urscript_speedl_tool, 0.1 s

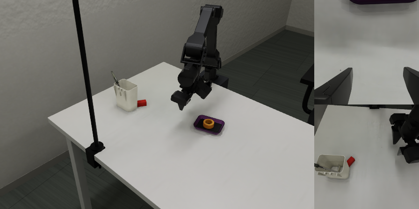R 106 700 1015, -14 99 4, -46 -3 -89, 50. Camera 767, 0 57 82, 100 0 0

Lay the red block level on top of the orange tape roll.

speedl(in_tool([-0.241, -0.063, 0.051, -0.28, -0.39, -1.18]), a=5)
rq_move(119)
